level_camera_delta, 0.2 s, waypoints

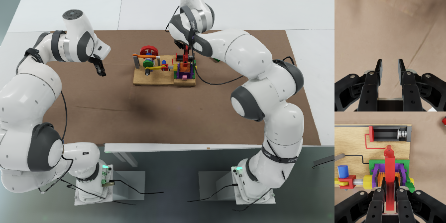R 85 868 756, 0 100 1, 100 0 -3, 15. L -339 846 611, 0 100 1, 32 1 -95, 28. Camera 1049, -2 91 42, 100 2 0

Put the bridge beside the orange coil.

R500500498499500500485 L500500500500500500499
